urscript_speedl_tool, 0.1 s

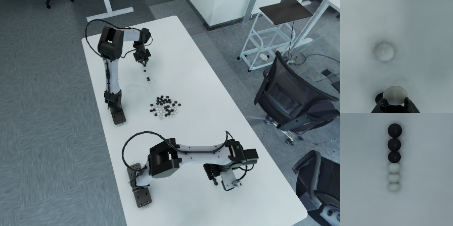R 214 872 194, -1 100 0, -93 -1 -37, 93. L -176 947 916, 3 100 7, 92 -6 38, 14. Camera 994, 0 87 49, 100 0 0

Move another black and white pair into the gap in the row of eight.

speedl(in_tool([0.000, 0.000, 0.000, 0.00, 0.00, 0.00]), a=5) # right
rq_move(0) # right
speedl(in_tool([0.000, 0.000, 0.000, 0.02, 0.01, 0.00]), a=5) # left
rq_move(223) # left
